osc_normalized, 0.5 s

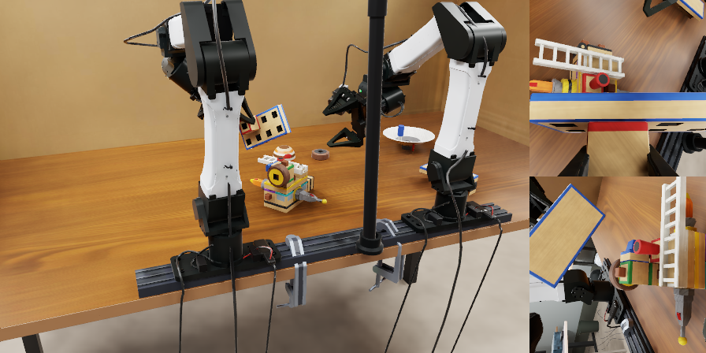R 238 -75 173, -5 94 -32, 27 -30 -92, 95. L 224 142 215, 4 -73 -68, -71 -50 50, 31. Camera -722 420 517, 87 -30 -40, -33 -95 -1

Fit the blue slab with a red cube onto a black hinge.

[0.021, 0.076, -0.003, 0.057, -0.521, 0.161, -1.00, 0.002, -0.002, -0.003, -0.002, 0.004, -0.002, 1.00]
